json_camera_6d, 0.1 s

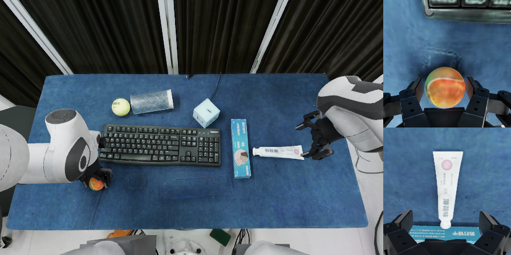R 360 46 796, -35 37 86, 1 92 -39, 85. L -327 191 834, -3 67 74, 100 5 -1, 57. Camera 873, 1 -38 -92
{"right": {"position": [0.360, 0.046, 0.796], "rotation": [0.937, 0.125, 0.327, 0.014, 0.920, -0.392], "gripper": 0.085}, "left": {"position": [-0.327, 0.191, 0.834], "rotation": [0.042, -0.738, 0.673, 0.999, 0.050, -0.008], "gripper": 0.057}}

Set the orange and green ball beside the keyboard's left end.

{"right": {"position": [0.361, 0.044, 0.790], "rotation": [0.937, 0.125, 0.325, 0.015, 0.918, -0.397], "gripper": 0.085}, "left": {"position": [-0.327, 0.191, 0.834], "rotation": [0.043, -0.737, 0.674, 0.999, 0.051, -0.008], "gripper": 0.016}}
